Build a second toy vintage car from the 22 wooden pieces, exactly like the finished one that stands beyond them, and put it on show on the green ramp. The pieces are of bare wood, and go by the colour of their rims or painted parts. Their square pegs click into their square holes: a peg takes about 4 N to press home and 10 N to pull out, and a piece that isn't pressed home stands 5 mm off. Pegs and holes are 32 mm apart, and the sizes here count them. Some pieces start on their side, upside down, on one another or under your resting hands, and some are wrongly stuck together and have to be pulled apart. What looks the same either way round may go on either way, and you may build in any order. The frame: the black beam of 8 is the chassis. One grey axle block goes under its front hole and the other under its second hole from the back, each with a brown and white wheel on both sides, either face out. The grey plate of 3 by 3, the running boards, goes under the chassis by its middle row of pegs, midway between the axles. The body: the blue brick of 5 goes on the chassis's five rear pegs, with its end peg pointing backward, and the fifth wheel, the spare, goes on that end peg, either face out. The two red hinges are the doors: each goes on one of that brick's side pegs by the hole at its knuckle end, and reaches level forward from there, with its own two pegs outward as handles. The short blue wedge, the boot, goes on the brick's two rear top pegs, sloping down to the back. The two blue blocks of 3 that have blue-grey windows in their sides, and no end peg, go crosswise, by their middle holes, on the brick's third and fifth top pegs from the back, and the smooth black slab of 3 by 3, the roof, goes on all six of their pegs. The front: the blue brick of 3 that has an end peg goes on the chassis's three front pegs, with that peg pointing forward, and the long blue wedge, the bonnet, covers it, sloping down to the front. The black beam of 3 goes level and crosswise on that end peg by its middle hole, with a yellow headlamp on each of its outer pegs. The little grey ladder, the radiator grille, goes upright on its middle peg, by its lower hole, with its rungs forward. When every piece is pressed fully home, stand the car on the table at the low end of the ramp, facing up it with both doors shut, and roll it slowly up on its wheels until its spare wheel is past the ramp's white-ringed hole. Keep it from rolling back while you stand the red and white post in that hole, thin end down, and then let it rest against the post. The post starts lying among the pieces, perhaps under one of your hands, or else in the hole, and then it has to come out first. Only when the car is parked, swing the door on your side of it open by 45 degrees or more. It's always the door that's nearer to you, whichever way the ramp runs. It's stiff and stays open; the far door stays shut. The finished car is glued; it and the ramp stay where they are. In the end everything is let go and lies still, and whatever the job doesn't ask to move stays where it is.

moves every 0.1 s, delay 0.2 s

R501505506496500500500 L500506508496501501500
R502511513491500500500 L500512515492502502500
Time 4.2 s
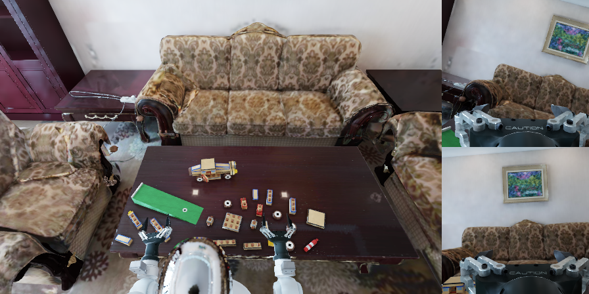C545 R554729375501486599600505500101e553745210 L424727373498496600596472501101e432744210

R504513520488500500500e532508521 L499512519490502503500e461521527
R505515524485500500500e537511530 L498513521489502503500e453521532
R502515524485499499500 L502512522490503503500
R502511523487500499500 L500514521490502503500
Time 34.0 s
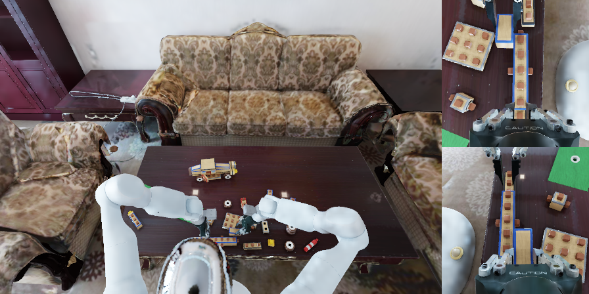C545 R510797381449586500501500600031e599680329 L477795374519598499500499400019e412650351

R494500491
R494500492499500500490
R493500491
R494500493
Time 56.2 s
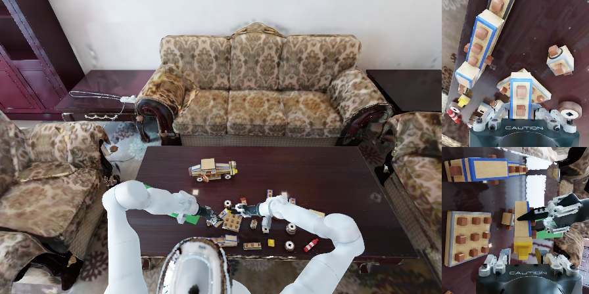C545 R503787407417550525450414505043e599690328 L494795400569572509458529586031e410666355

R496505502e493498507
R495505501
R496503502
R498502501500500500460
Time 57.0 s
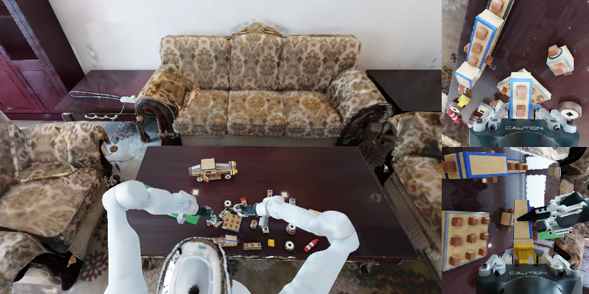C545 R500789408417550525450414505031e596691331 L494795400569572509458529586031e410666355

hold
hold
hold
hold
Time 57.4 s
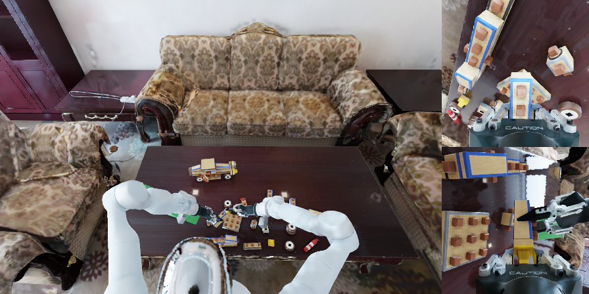C545 R500789408417550525449414505031e596691331 L493795400569572509458529586031e410666355

hold
R503499502 L498501498
R506498503 L495502497
R505498503 L496502497
R507498505 L494504497
R509497506 L492505496
R509498507 L492505496
R510498508 L490507495
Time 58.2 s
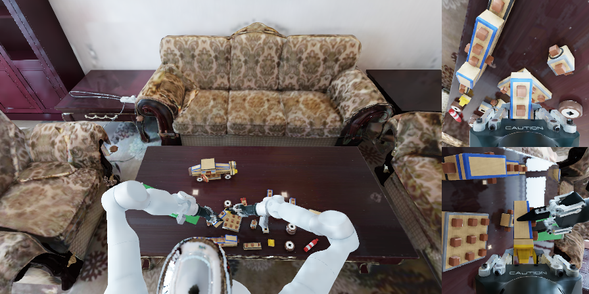C545 R500788407417550524450414505031e596691331 L494795400570571509459529587031e409666355

R513497510 L487508494
R513497510e498493503 L487509494e491503498
R512498511e498493503 L488509495498500503490e492503498
R512499512502502499490 L489509496498499503490
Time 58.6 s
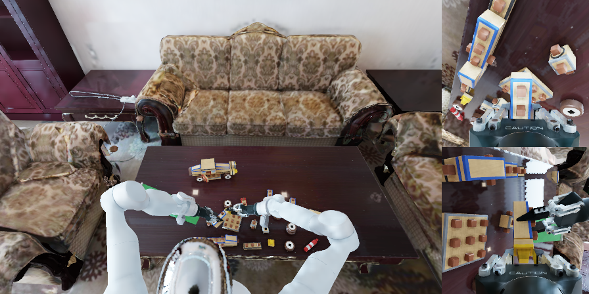C545 R500788407416549522450413505031e596690331 L494794399571570510460529587031e408666355

R512499512502503499490 L489510496499499503490
R512500511501503499490 L488510496498499503490
R511499510 L489509495
hold
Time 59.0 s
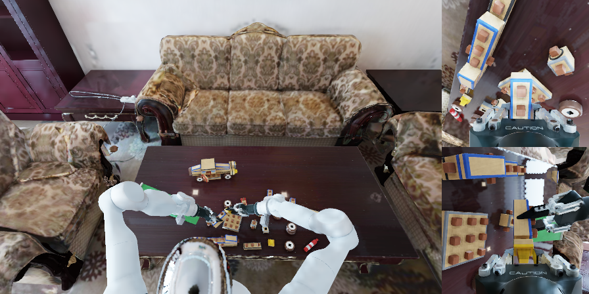C545 R502788409417550524450414504031e596689332 L491796399569572510459529586031e407666354

R499499499
R499499499
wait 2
R494504504505499495490 L489495501
R489508509511499490490 L479491502
R479512513517497484490 L461484503
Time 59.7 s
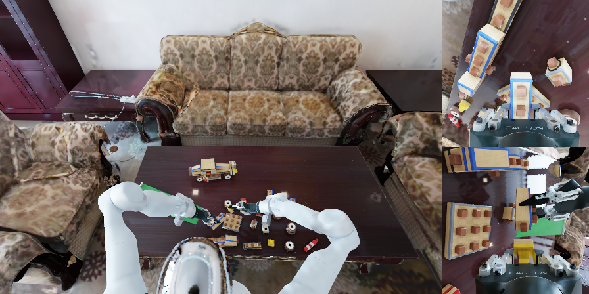C545 R504788411418551526448415504031e595688332 L489797398568572509458529586031e405666354

R474517516522497479490 L451480502
R469516516523496476490 L449480504
R469518514521495475490 L453481503
R469517517520494474490 L465485502e477493484
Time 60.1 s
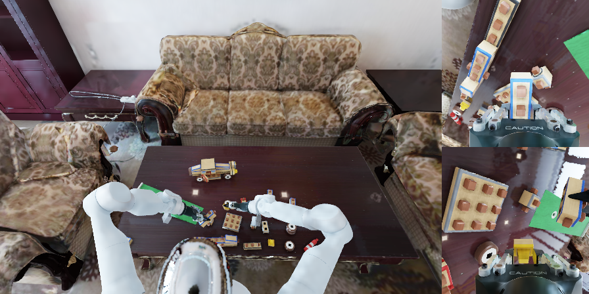C545 R497794419433562540427434481031e589686337 L473790399568572509458529586031e397661349

R471519518519494472490e452502527 L475490502e482497488
R474516517516494474490e452505523 L490495501
R477514515513495478490 L497497502
R487515512509497485490
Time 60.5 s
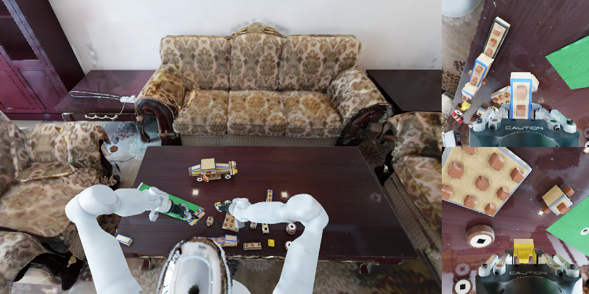C545 R485802426456571556411477460031e572686348 L461785399568572509458530586031e389658343

R492517507506498491490
R501518505503500495490e494520500
R500516502e502522497
R503510501
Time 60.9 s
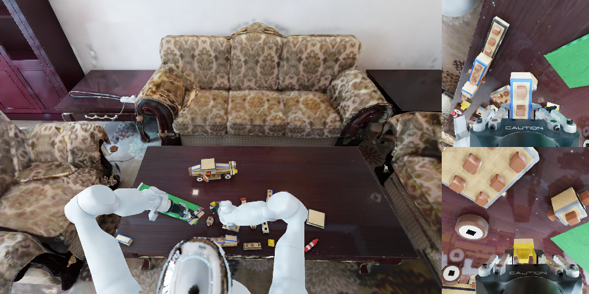C545 R479808430468571562411499454031e558689352 L460785399568572509458529586031e388657343

R502503501
R501499502
R501499502
R501499502
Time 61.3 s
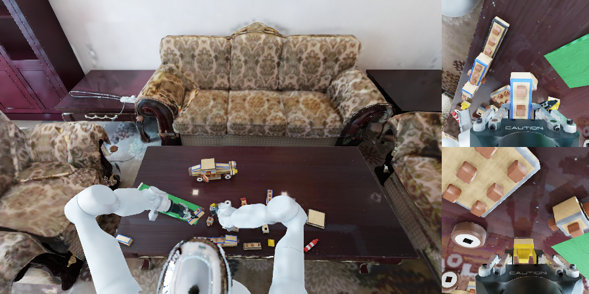C545 R479811430468571562411500455031e559694352 L460784399568572509458529586031e388657343

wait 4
R501503500
R501506499
R501506499499500500490
R500507499
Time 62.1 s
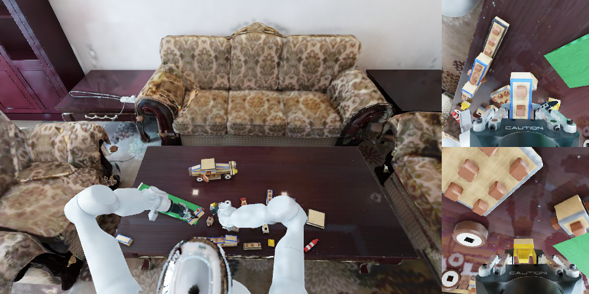C545 R480812430469571563411500455031e559694352 L460784399568572509458529586031e388657343

R500507499499500500490e504513497
R499506498e506513496
R500503499
hold
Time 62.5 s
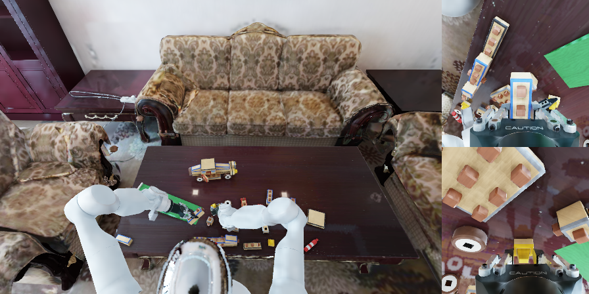C545 R480814430469572562411500455031e559697351 L460784399568572509458529586031e388657343

hold
hold
R500500500499500500514
R500500500499500500513
R500500500500500500511
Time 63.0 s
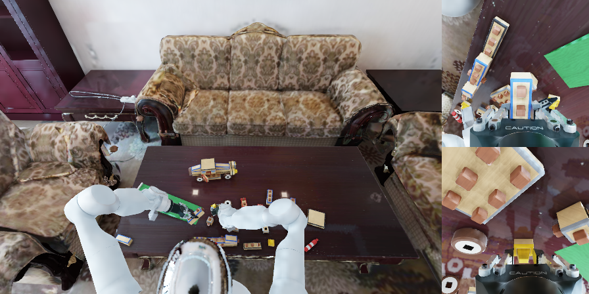C545 R480814430469572562411500455031e560698351 L460784399568572509458529586031e388657343

hold
hold
hold
hold
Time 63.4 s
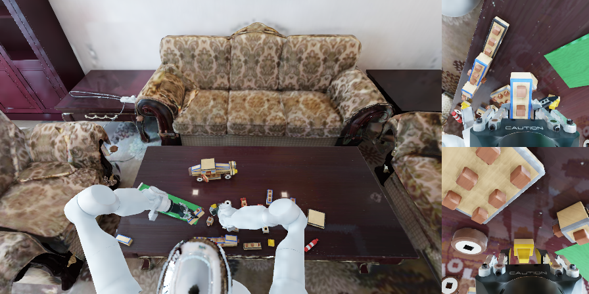C545 R480814430469572562411500455042e561698351 L460784399568572509458529586031e388657343

R502494495 L491507496501501504490
R505488490 L482514492502501508490
R505486488 L471523484502501514490
R504487488 L464530479502502519490
R502493493e511500496 L461532476501503521490
R500497498e507505497 L460532475501503521490
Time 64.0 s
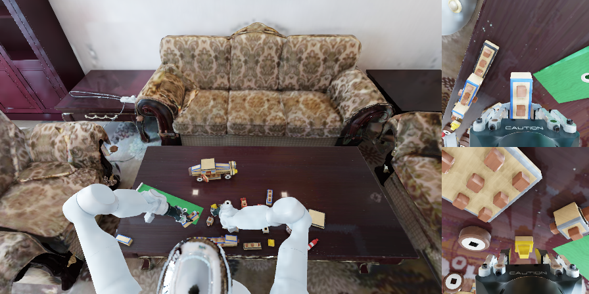C545 R482810427469572562410500455043e564695350 L450791397556582511455519587031e390654343

L467527479502502517490
L474523481501502513490e507501504
L484520487500501508490
L492520492500500505490
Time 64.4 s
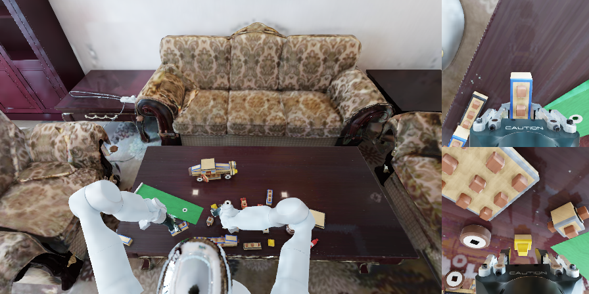C545 R482809426469572562411500455043e566695349 L434803389532594513454503589031e395651344

L497517495
L500515497
L500508500
Re503504498 L502503501
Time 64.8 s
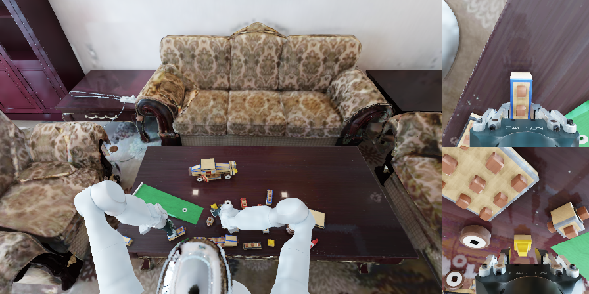C545 R482809426469572562411500455043e566695349 L430810386525596513454500589031e396654346

Re503504498 L502500501
L502500501
L502500500
L502500500
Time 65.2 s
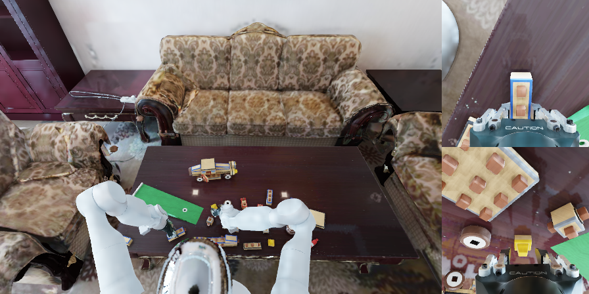C545 R483809426469572562411500455043e567696349 L430812386525596513454500589031e396656347

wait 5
L501503500
L501506499
L500506499
L499505500
L500506501
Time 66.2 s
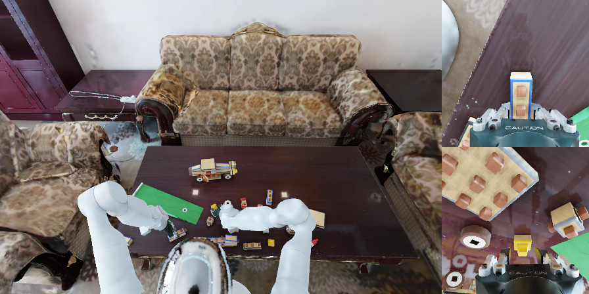C545 R482809426469572562411500455043e567696349 L431813386525596513455500589031e397657348

L500504501
L500503500
L499503500
L499503500
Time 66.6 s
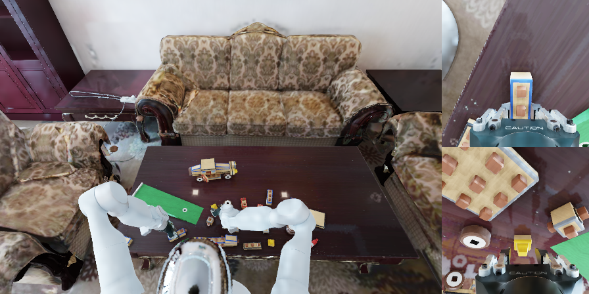C545 R482809426469572562411500455043e567696349 L431814386525596513455500589031e397658348

L500503500
L499503500
L499503500
L500503500
L499503500499500500514
L499503500499500500513
L499502500500500501511
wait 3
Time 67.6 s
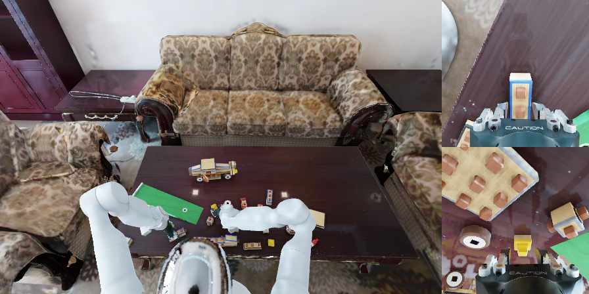C545 R482809426469572562411500455043e567696349 L431815386525596513455500589042e397658348

hold
L497491499
L495482498
L493476497499500501506
L493475494498500503506
L497473497495500510505
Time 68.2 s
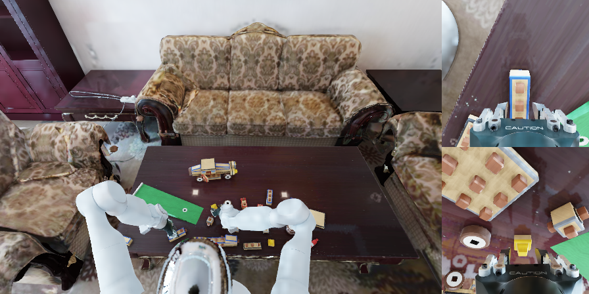C545 R482809426469572562411500455043e567696349 L430810386525596512455500589043e398654347

L501473498491500517500
L507481503492502516500
L505492505494501512500
L500505502497500507500e507508506
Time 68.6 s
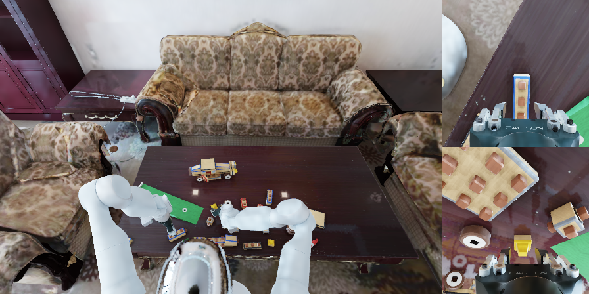C545 R482809426469572562411500455043e567696349 L429799385508600503455501589048e405644346

L500512502e492514505
L499509500
L499503501
L500500502
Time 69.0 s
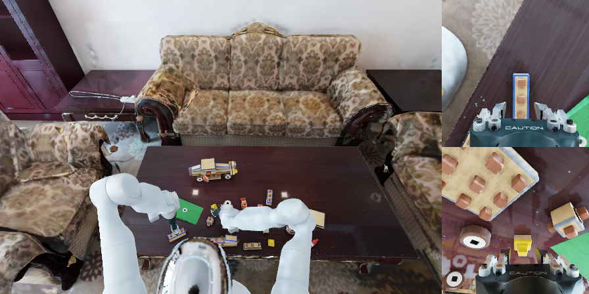C545 R482809426469572562411500455043e567696349 L429801385499600499455501589048e411645348

hold
hold
L499509502501500500500
L499517503502500499500
L499513501
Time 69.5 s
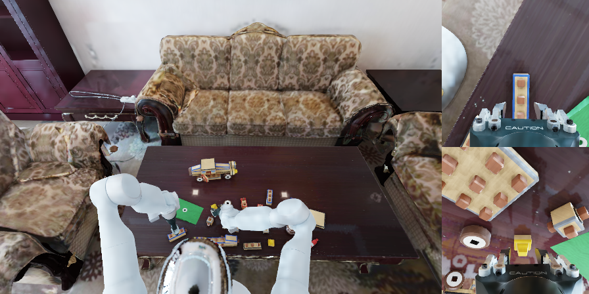C545 R482809426469572562411500455043e567696349 L429802386499600499455500589048e410647349

L499511501
L500512502e493513503
L500513499e492514503
L500508501
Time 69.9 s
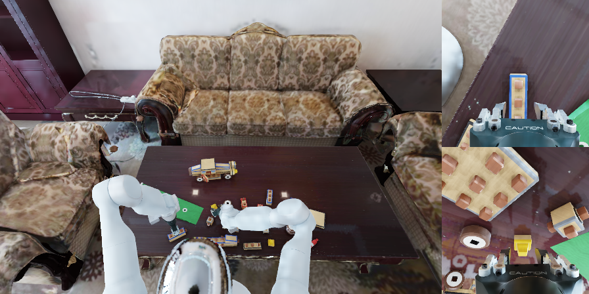C545 R482809426469572562411500455043e567696349 L429807386500600501455500589048e410651350

L500507501
L500507500
L501508500
L501508500
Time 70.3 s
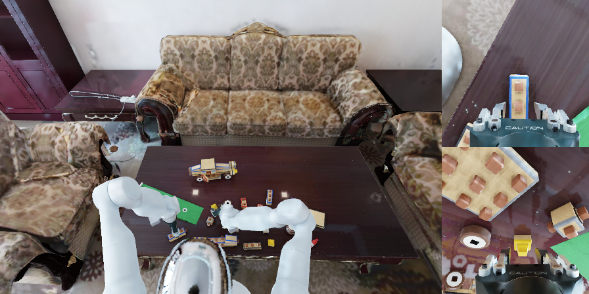C545 R482809426469572562411500455043e567696349 L429811386500600500455500589048e408655351

L501508501
L501505501e495507501
L501502501500500500460e495504500
L500500500500500500460
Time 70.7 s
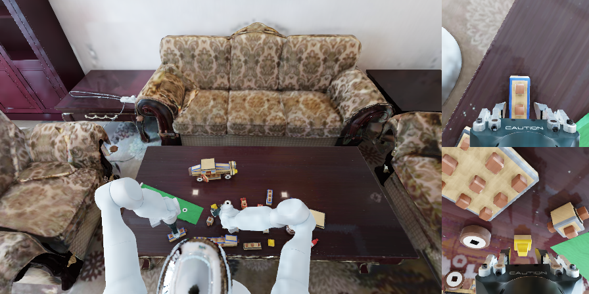C545 R482809426469572562411500455043e567696349 L429814386500600500455500589048e408657352

L500500499500500500462
L500501499500500500470
L500501500500500500470
L500500500500500500470
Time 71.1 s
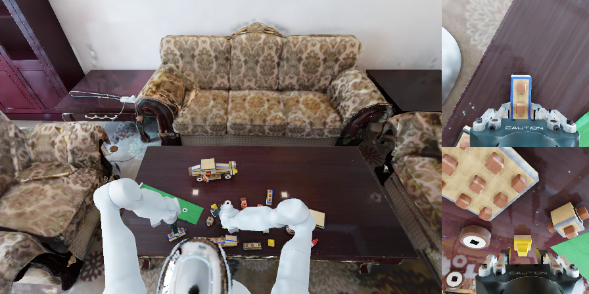C545 R482809426469572562411500455043e568696349 L429814386500600500455500589031e407658352

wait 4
R509492499 L501492499500496500490
R518483499 L502484499500492500490
R527471500 L506482500500480500490
R531466498 L509486499500469500490
R525472498 L510488497500467499490
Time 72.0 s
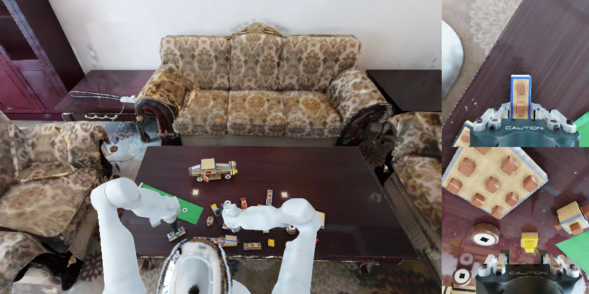C545 R488804425469572562410500456043e572692347 L429810386500600500445499583031e405655351

R517480498 L510487497500467499490e500491497
R506490497 L508489498499473500490e506490499
R502496499 L505492499500480500490
L506493499500478500490
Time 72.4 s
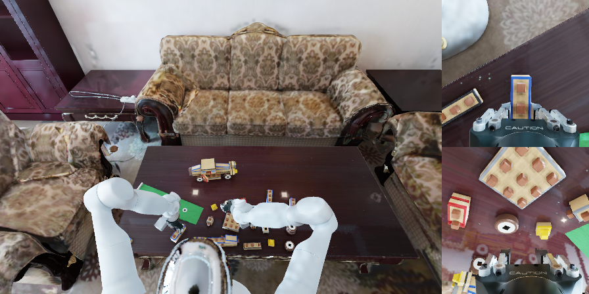C545 R497795425469572562410500456043e581684343 L433805385500600500412500548031e403653349

L509492499500475500490
L512493499501471500490
L514495498500466500490
L515497496500465500490
